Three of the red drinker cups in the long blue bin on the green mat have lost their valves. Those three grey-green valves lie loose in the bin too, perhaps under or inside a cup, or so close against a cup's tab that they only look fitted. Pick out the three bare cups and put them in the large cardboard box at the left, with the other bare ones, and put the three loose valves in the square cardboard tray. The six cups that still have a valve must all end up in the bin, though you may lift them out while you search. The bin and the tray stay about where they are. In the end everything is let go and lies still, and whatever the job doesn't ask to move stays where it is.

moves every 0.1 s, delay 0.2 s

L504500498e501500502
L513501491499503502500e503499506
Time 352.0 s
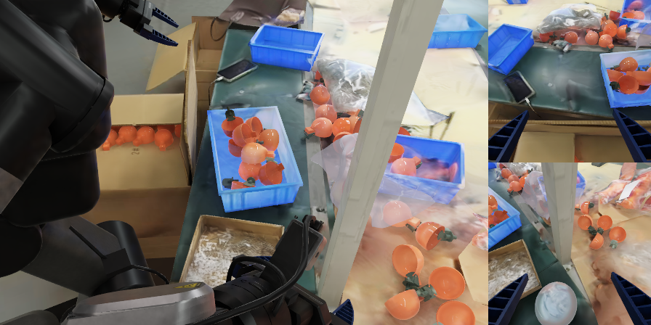C542 R524635326551559563578500437102e423590280 L455634521581557509509503400102e366620464

L526502480499506503500e506497513
L536502470499509505500e509495518
L541505461499511506500e512493522
L542507453500512508500e514491525
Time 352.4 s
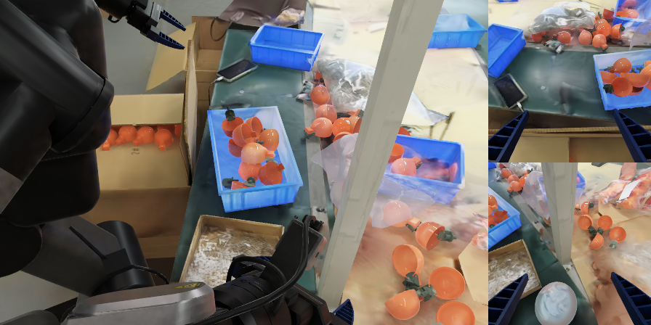C542 R524635326551559563578500437102e423590280 L462635515580560504505501400102e368619467

L538510446500512509500e515489526
L532512443501512509500e515487526
L523515443502512510500e515486525
L513517445502511510500e515484524
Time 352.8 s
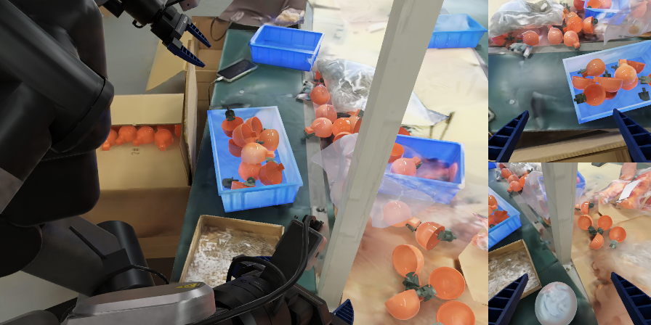C542 R524635326551559563578500437102e423590280 L479640492570571491488499401102e374614478

L505519449503509509500e512484521
L497520456503508509500e511484519
L492519463502507508500e510485516
L491515473502505506500e507487513
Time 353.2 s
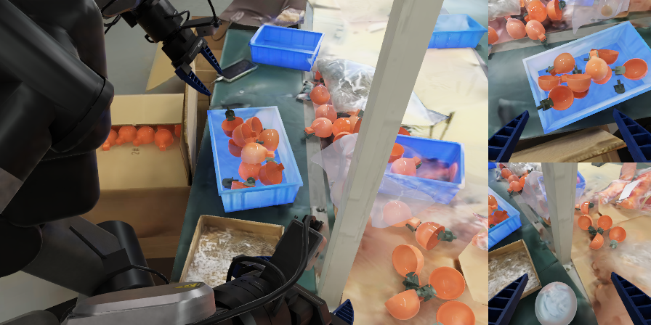C542 R524635326551559563578500437102e423590280 L482646474559579485477499403102e379609486

L491512480502503505500e506490509
L494507489502502503500e504494505
L497502495e502498502
hold
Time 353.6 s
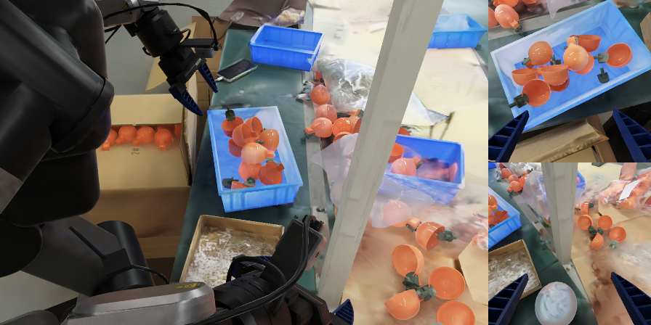C542 R524635326551559563578500437102e423590280 L479652463552584484471499404102e381604490

hold
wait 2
L501501499499500501500e502500501
L503504494498502502500e507501502
L505507487496504503500e514501503
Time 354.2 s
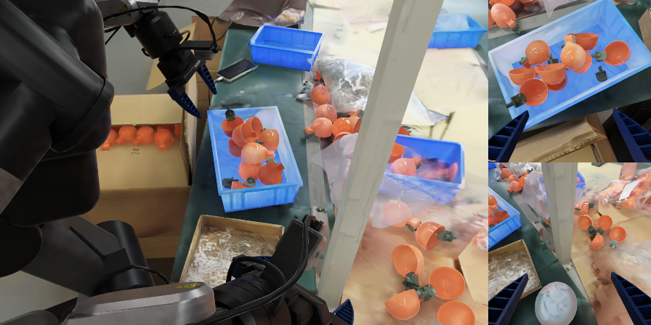C542 R524635326551559563578500437102e423590280 L479653463551585484471500404102e382604491

L507509480494505505500e520502503
L509510474493507506500e528502504
L509511470493509508500e534499505
L508511469494509510500e540497505
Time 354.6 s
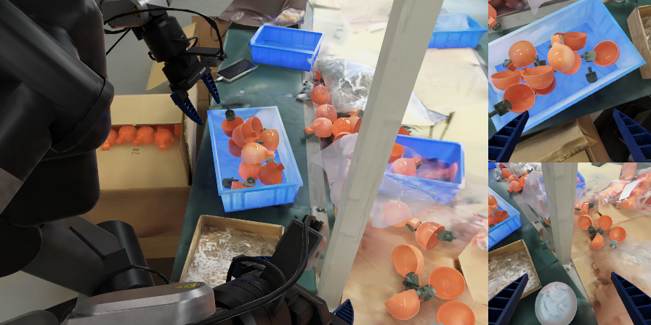C542 R524635326551559563578500437102e423590280 L481656456545586476465492407102e389604492

L508510470495510511500e544493504
L506509471496511512500e546489503
L505509476498511512500e548484501
L504507482500510513500e549480499
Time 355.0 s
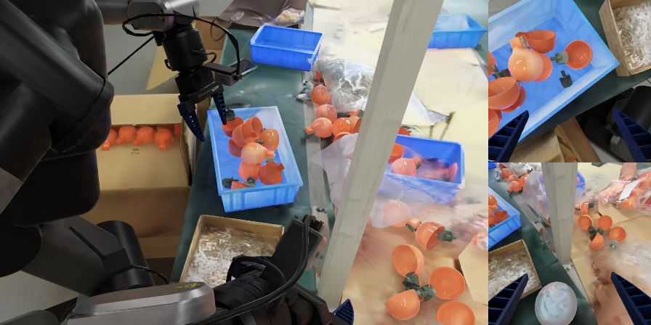C542 R524635326551559563578500437102e423590280 L483661444527589463456477413102e405602494

L505504490503509513500e549475497
L506501499505507513500e548470495
L508498508507505512500e544466493
L511494515509503511500e541463490
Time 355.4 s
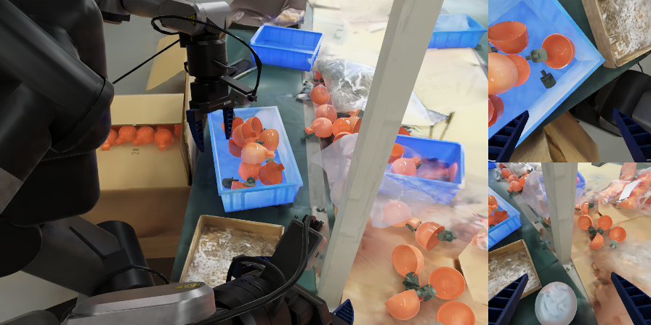C542 R524635326551559563578500437102e423590280 L484663437503592462450468419102e424593493

L514489521511501509500e536461488
L517484526511499507500e531461487
L520480528511498504500e525462486
L521477529511496502500e521463486
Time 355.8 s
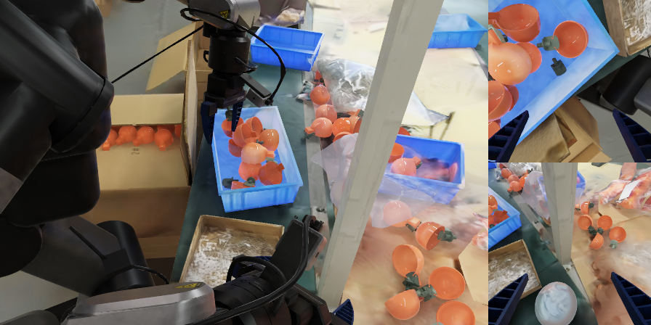C542 R524635326551559563578500437102e423590280 L488661444488596474453471417102e440578489

L521476527510496501500e517467486
L520476524509496500500e513472486
L516479519507496500500e510477489
L512483514505497499500e506483491
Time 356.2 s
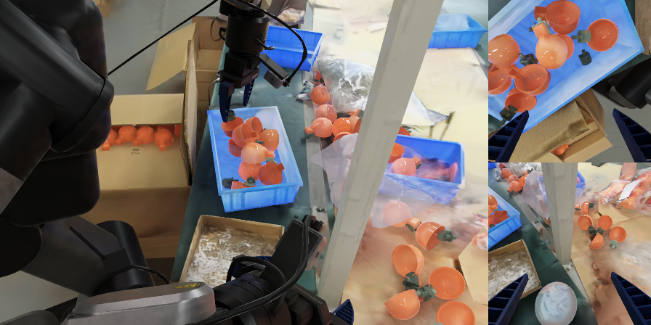C542 R524635326551559563578500437102e423590280 L497650457485598488459483410102e448563484

L508490508503498499500e503490495
L504496502e502496497
hold
hold
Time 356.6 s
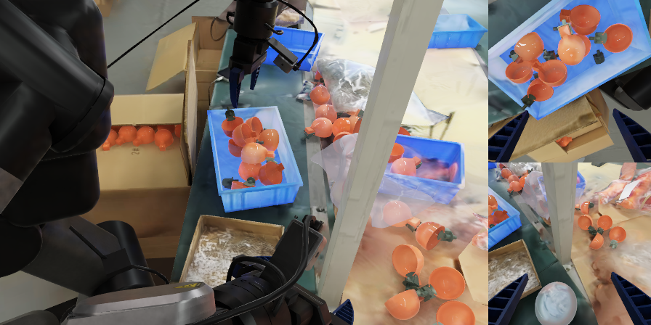C542 R524635326551559563578500437102e423590280 L500646461486599493462488408102e450558481

hold
hold
L502522500e504513497
L502563500e508538492
L495575500e508546490
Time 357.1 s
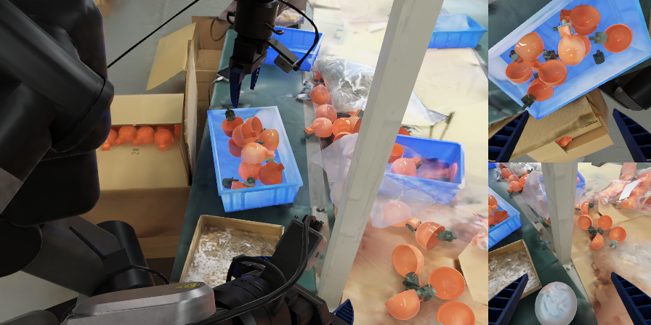C542 R524635326551559563578500437102e423590280 L501647461487599493462488408102e451559481

L492542499e503526495
L497510500
hold
hold
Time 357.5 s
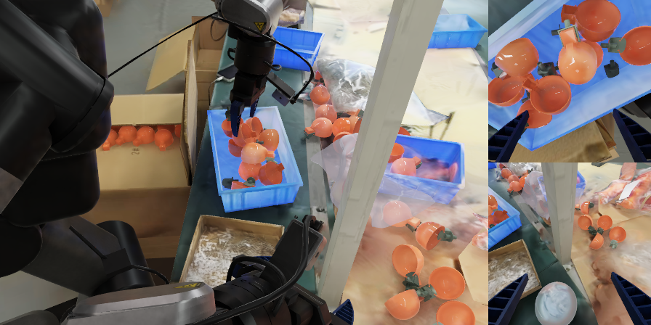C542 R524635326551559563578500437102e423590280 L500667461486599493462488408102e453570478

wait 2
L500504500500501500460
L499506500500501500460
L499508499500501500460
L498508499500501500460
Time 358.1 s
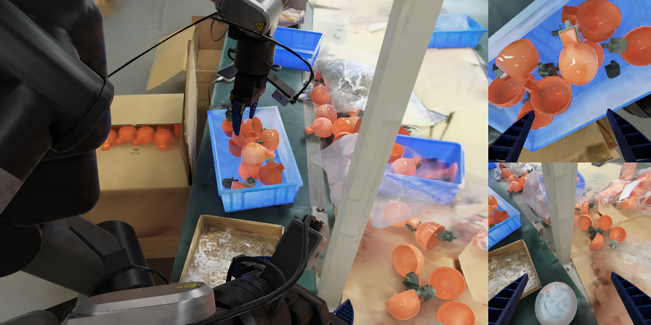C542 R524635326551559563578500437102e423590280 L501667461487599493462488408078e453571478

L498508499499501501471
L498508499499502501487
L498508498
L498508498
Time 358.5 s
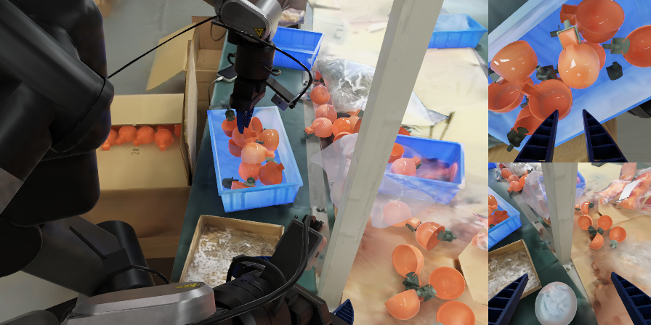C542 R524635326551559563578500437102e423590280 L500670461486599492460487409028e453573478

L498510499
L498512499
L498512499
L497511499
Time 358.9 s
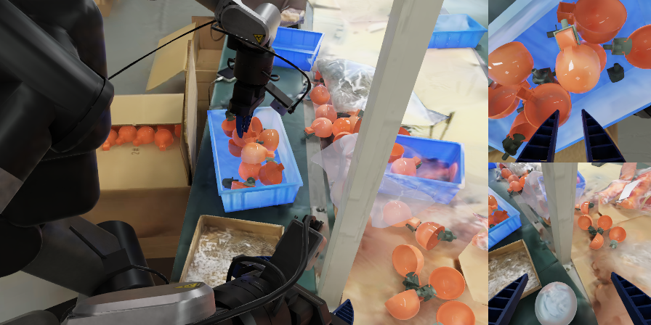C542 R524635326551559563578500437102e423590280 L500674460486599492460487409027e453575477

L498509500
L498508500
L499507499
L498507499
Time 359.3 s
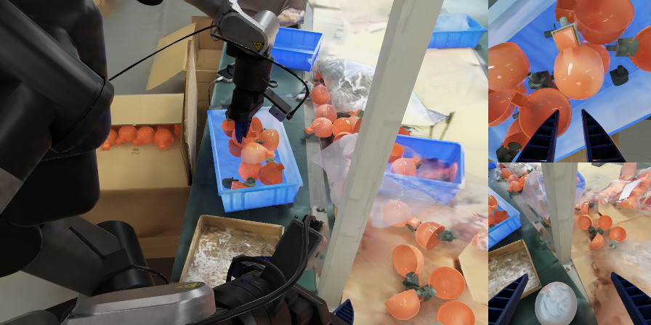C542 R524635326551559563578500437102e423590280 L499678460486599492460487409027e453577476

L499504499500501500474
L499502500500501500474
L500501500500500500488
hold
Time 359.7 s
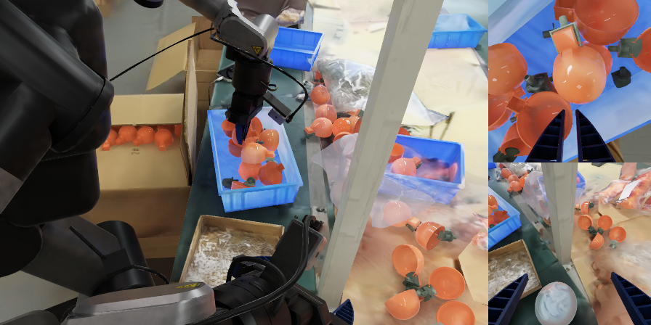C542 R524635326551559563578500437102e423590280 L499679460486599492460487409004e453578476

hold
hold
L499496500
L500491500
L502484502
